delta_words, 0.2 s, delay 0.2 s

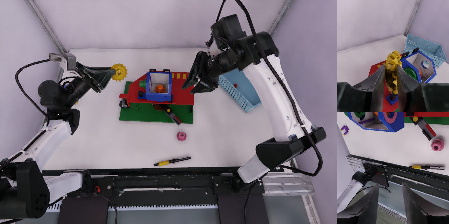R 78 518 367, -53 81 25, 82 57 -11, 34. L -204 528 445, 66 -20 73, 67 -28 -69, 14. Camera 837, 1 88 47, 100 -1 0

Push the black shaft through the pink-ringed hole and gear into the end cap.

R right 10 down 44 near 21 tipaway 9 ccw 22 close 1 L left 41 down 36 near 43 tipaway 7 cw 4 tipleft 9 close 14
